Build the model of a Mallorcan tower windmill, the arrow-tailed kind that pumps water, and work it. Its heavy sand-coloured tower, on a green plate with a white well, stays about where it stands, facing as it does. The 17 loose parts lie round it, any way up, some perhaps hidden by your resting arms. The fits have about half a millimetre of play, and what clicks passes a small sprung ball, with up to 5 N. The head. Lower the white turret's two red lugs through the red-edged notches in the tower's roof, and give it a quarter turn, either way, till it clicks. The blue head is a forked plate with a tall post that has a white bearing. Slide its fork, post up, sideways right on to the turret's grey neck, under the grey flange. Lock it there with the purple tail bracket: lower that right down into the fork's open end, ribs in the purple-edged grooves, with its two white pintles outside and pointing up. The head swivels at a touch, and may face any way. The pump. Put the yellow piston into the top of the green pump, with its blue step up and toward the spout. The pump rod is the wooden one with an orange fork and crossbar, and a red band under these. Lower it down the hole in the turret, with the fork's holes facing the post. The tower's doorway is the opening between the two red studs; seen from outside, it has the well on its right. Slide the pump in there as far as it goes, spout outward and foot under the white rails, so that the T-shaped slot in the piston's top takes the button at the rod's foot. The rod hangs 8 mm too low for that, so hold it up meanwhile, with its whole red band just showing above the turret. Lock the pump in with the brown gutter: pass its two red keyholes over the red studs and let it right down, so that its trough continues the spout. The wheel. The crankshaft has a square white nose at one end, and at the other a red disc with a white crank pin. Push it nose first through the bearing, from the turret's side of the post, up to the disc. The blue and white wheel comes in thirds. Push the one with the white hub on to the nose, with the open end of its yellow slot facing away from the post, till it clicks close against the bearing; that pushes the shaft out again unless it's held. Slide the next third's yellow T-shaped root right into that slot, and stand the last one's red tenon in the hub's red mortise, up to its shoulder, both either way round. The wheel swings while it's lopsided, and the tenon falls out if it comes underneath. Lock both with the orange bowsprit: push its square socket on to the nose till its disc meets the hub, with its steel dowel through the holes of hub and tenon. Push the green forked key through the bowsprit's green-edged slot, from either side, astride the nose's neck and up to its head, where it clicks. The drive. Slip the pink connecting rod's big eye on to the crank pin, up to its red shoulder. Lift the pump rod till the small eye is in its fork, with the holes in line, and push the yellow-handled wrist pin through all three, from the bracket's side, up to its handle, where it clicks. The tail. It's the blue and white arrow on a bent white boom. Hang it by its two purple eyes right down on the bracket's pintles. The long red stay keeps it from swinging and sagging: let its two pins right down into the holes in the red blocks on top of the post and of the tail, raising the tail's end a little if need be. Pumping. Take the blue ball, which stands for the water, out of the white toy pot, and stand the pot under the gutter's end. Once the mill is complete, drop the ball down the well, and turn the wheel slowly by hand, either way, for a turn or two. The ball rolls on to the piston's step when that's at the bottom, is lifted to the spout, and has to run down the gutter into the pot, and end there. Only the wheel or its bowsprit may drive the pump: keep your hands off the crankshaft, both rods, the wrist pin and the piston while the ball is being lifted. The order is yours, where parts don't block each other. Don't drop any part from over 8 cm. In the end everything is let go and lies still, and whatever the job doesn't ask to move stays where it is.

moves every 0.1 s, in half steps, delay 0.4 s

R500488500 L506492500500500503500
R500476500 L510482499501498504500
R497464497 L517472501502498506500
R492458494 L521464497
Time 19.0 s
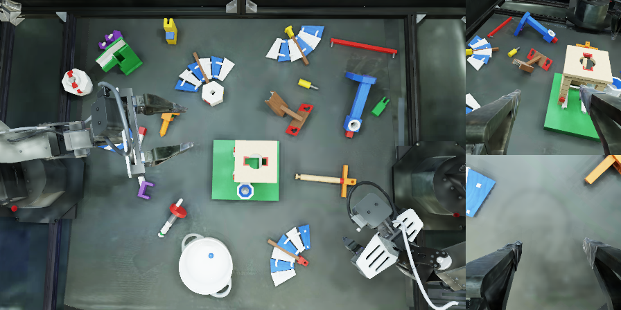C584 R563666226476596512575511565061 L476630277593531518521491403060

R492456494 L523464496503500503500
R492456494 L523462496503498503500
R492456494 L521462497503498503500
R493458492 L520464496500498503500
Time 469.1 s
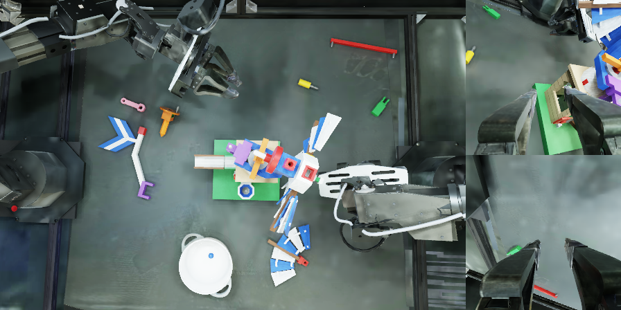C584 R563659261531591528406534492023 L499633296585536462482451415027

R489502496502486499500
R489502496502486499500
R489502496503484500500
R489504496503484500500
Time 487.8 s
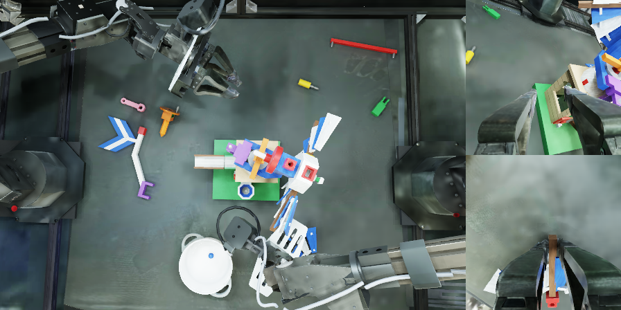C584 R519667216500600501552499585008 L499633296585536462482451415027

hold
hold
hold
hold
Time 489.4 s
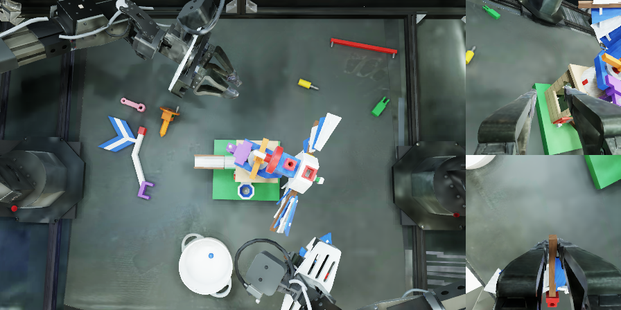C584 R524644215477595520544492589007 L499633296585536462482451415027

R537382524512500553493
R531400521507500547493
R523428517506500537493
R514460509507500523493
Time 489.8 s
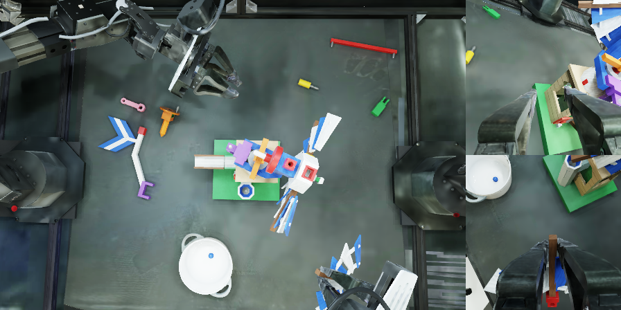C584 R533614217442575532544496590007 L499633296585536462482451415027

R504490505506500510493
R500506500507500502493
R497514497507500499493
R496516495507500499493
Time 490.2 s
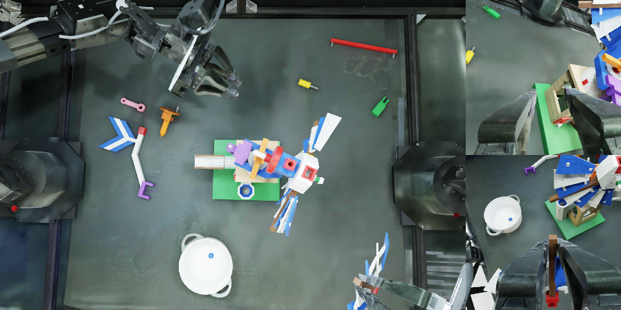C584 R538597220425558532544508589007 L499633296585536462482451415027

R496516495507500499493
R498516494509500498493
R498514494506500498493
R498510494
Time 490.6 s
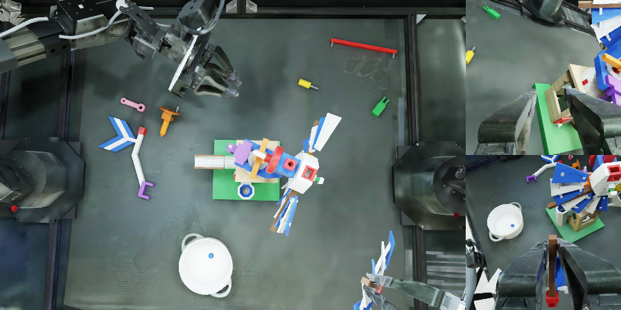C584 R538596221424556532544508589008 L499633296585536462482451415027

R497506497
hold
hold
hold
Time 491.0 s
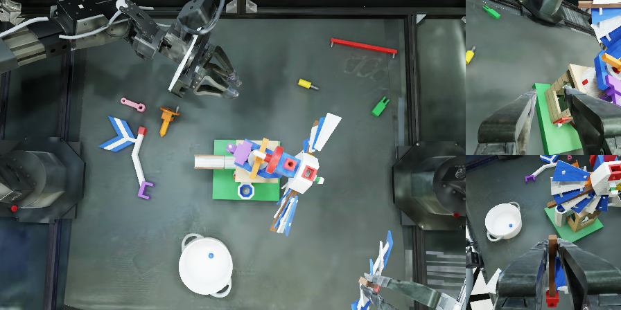C584 R538597221424556534544506589008 L499633296585536462482451415027

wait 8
R492492509501500504493
R469476532502502517493
R443450568505504536493
R427424606509506550493
R432406626516506558493
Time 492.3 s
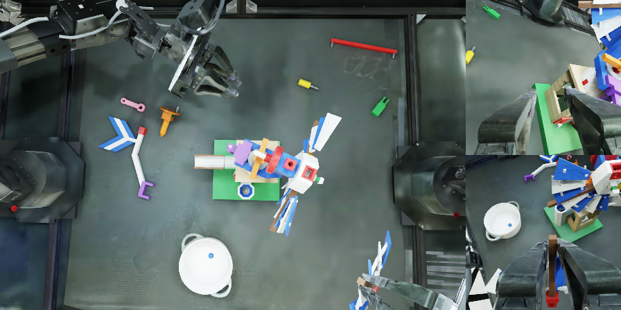C584 R538597220424556534544505590008 L499633296585536462482451415027

R447400628524502558493
R468406615532498552493
R486422597535496541493
R498442571532496528493
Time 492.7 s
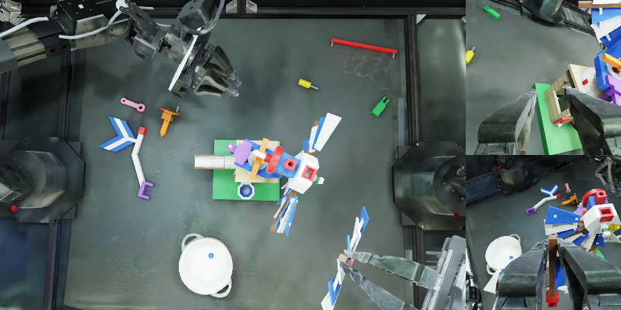C584 R528589232415537537544511589008 L499633296585536462482451415027

R503464543523496517493
R504484520512498508493
R502492509
R501496504
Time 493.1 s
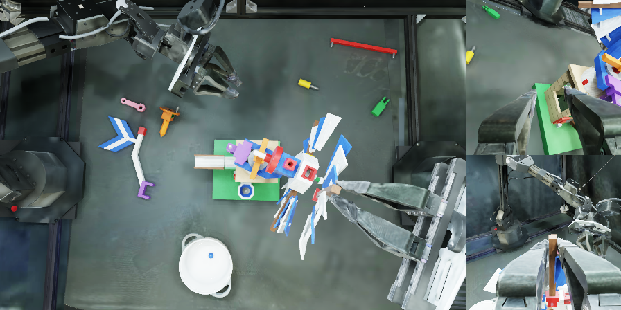C584 R522573253408501540540505592008 L499633296585536462482451415027

R501498504
R502498506
R502498506
R502498506
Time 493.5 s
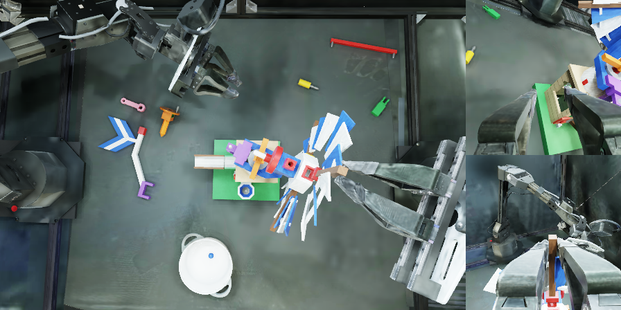C584 R522571255408496538538501592007 L499633296585536462482451415027

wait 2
R500504500
R500506500
R500508500
R499508498
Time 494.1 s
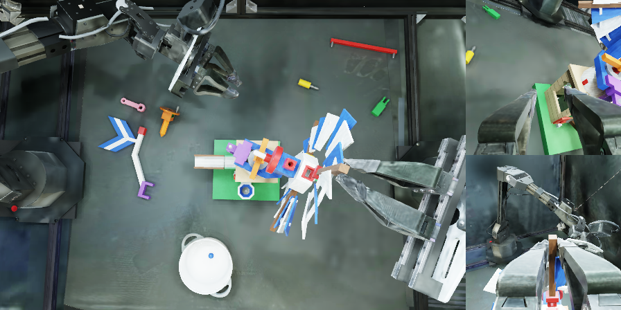C584 R523571255408496539539502592008 L499633296585536462482451415027

R499508498
R499506498
R499508498
R499510498
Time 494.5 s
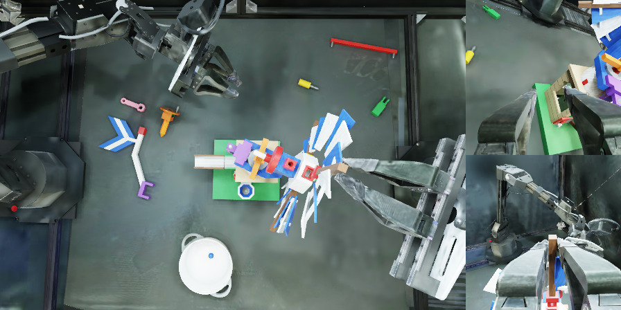C584 R523572255408496539539502592008 L499633296585536462482451415027

R497510500
R497510500
R499510498
R499508498
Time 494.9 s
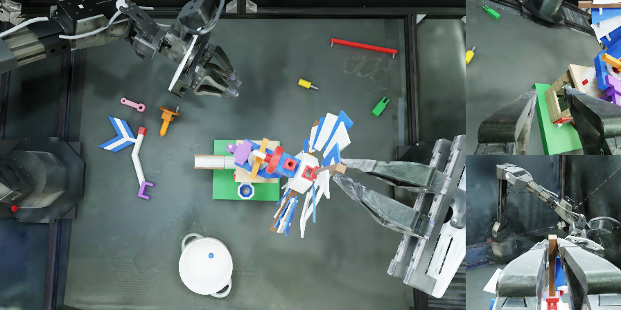C584 R523573255408496539539502592008 L499633296585536462482451415027

R499504498
hold
R497504497
hold
